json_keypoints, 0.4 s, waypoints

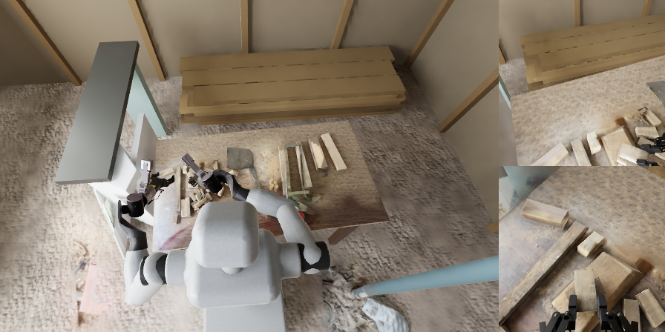R 496 206 86, 53 47 -71, 67 -75 0, 22. L 466 327 168, 79 -23 -57, -28 -96 0, 71. Camera -127 -40 1279, 49 -3 -87, -8 -100 -1
{"right": {"points": [432.4, 149.5, 171.0, 481.5, 221.8, 86.0, 509.7, 190.2, 86.0]}, "left": {"points": [371.8, 354.8, 236.5, 453.3, 283.5, 167.7, 479.1, 370.4, 168.0]}}

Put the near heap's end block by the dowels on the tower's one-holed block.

{"right": {"points": [432.8, 148.4, 165.8, 483.3, 218.9, 80.7, 508.5, 190.6, 80.7]}}
